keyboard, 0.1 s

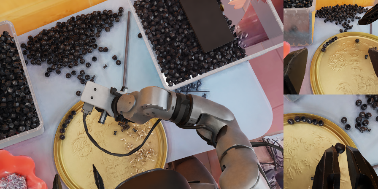R -107 937 170, -57 80 20, 33 0 94, 13. L -150 890 -2, -25 32 91, 96 0 26, 80. Camera 1027, 0 98 20, 100 0 0

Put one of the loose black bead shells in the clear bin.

R> d18 r12 w13 q2 x13
